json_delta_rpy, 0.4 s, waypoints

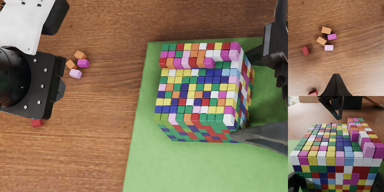R 326 10 28, -2 99 -14, 100 2 0, 81. L 327 225 40, 32 -6 -95, -17 -99 1, 0. Camera 25 -203 698, 37 41 -83, 18 -91 -37

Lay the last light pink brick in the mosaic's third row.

{"right": {"grip": 0.83}, "left": {"position": {"x": 22.1, "y": 6.7, "z": 6.7}, "rotation": {"roll": 0.4, "pitch": -1.6, "yaw": -1.7}}}
